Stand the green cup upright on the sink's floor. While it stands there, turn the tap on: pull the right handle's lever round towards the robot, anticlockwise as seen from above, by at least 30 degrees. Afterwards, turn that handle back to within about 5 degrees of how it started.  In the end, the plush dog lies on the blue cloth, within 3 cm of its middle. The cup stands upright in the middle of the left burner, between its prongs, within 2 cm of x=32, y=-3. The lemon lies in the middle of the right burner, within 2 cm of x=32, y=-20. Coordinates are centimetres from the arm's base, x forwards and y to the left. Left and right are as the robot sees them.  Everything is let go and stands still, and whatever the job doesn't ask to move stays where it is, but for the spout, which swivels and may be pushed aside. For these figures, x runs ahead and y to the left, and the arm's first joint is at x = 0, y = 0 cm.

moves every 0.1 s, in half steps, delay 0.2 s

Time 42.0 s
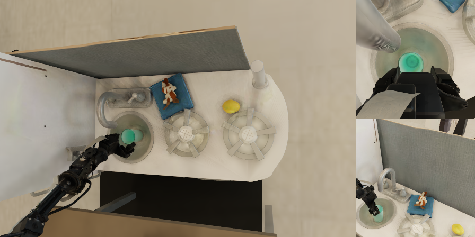C572 R398675242513595528410499544055

R494506499
R496502500
hold
hold
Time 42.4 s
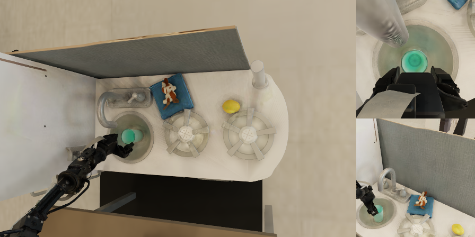C572 R397676241514595529410500544055

hold
R502516508500500500500
R503532515501500503500
R506526510
R503522506
R506522510
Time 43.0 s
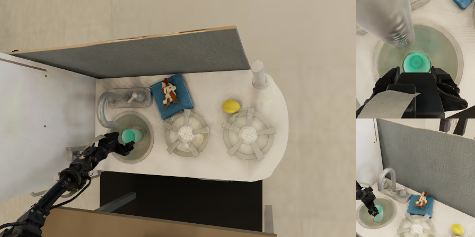C572 R396680242514595529409501542055

R507524509
R506516506
R504512505
R503512506
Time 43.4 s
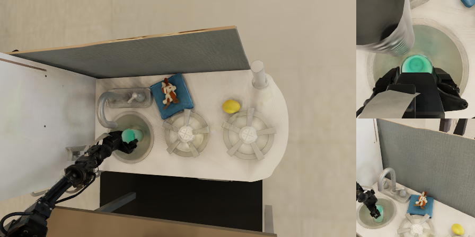C572 R397683244514595529410501543055

R504516505
R506516506
R505516508
R504510505
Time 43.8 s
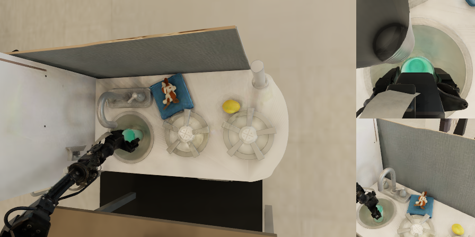C572 R397686244514595529409500542055

R503506502499502502460
R502502504499502502460
R501502503499500502460
R502502504500500500460
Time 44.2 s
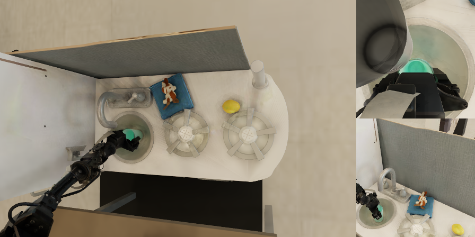C572 R397687245514595529409500542046

R502500501500500500460
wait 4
R502468489
R501436479499502497490
R500410477
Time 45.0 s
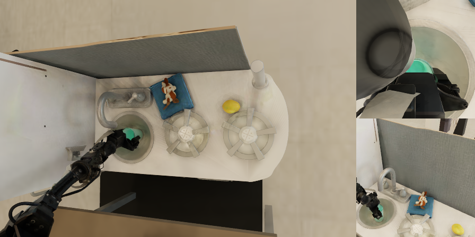C572 R398687245514595529409501541046

R498396480
R524404486502502501490
R548414493502506501490
R566446502502508501490
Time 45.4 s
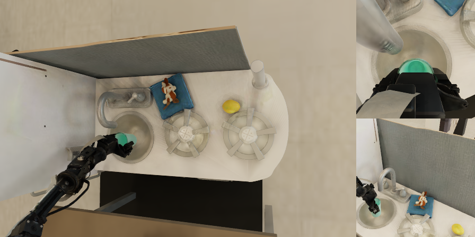C572 R399669241514595529409501542046

R576472512503510502490
R567488512503508499490
R565492512503506499490
R569492513500506500490
